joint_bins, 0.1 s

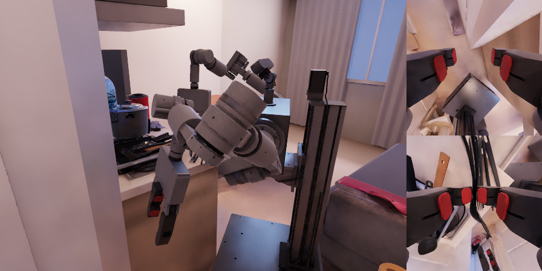R joints 33 94 11 -54 -64 -110 -21, 467 -121 259, 0 9 -100, -100 4 0, 3. L joints 117 -37 35 116 -116 -85 83, 393 439 150, 28 2 -96, 63 -76 17, 106. Torso joints 395. Base. Head -13 40. Camera 11 1059 753, 30 -89 -34, -95 -32 0

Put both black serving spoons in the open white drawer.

129 128 129 129 128 127 128 0 128 128 128 128 128 128 128 255 128 128 128 128 128 128
